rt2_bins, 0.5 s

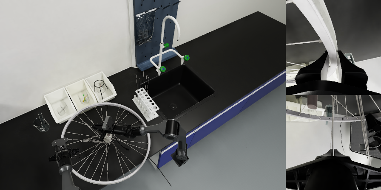R 377 76 231, 71 70 -6, -70 71 3, 3. L 377 304 133, 61 7 -79, 13 97 19, 14. Camera -236 142 1235, 51 -34 -79, -56 -83 0

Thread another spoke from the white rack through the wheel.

0 130 129 115 123 136 127 255 128 128 128 128 128 128 228
